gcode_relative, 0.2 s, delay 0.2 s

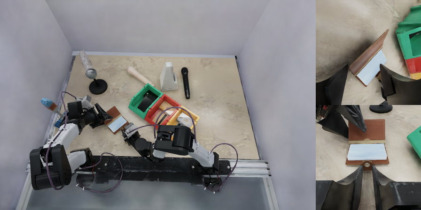R 178 145 31, 71 70 -7, 71 -71 -1, 19. L 238 250 40, 60 -39 -69, 21 -76 61, 63. Camera -164 -41 950, 48 1 -88, 2 -100 1

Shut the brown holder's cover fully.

T1 G91 G1 X0.4 Y-0.1 Z0.3 A0.0 B0.0 C0.0 S5.0
T2 G91 G1 X4.9 Y-3.6 Z4.6 A-0.1 B0.2 C-0.1 S61.7
